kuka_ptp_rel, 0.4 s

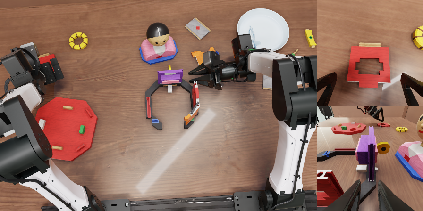R joints 3 132 79 -30 -76 -83, 399 -65 50, 1 96 -27, 100 -1 0, 26. L joints 23 114 62 7 5 6, 463 434 49, 69 18 -70, 25 -97 0, 92. Camera 30 52 850, 33 0 -94, -6 -100 -2

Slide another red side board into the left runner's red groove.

R: PTP_REL {A1 0.06, A2 0.03, A3 0.06, A4 0.24, A5 0.02, A6 0.22}
R: GRIP(25.0)
L: GRIP(93.2)
